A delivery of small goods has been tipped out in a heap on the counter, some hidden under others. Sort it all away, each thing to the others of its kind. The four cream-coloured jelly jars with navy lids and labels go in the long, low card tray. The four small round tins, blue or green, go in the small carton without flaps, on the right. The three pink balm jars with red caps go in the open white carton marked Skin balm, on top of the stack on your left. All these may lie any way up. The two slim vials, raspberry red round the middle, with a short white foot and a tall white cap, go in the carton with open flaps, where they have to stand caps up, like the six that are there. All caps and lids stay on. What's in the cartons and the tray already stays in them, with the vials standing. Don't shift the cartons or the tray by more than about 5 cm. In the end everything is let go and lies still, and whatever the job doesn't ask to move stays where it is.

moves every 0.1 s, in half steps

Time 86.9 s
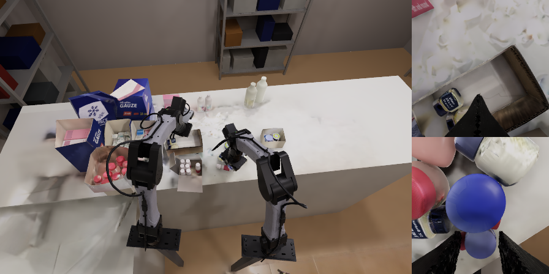C556 R526736370497600502573504432045 L470718408514592538593501462000

R500500500500500500476
R500500500500500500476
R500500500500500500487
R500500500500500500492
R500500500500500500492
R500500500500500500492
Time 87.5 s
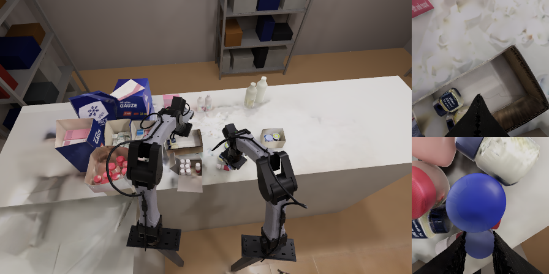C556 R526736370497600502573504432029 L470718408514592538593501462000

R500486500504500501472 L511498492499512504514
R500472500509500502490 L522494487497524507509
R503438504513492502490 L544492477497546513512
R507402505516486501490 L563488467495566517500
R538378525518480498490 L588488460498588521511
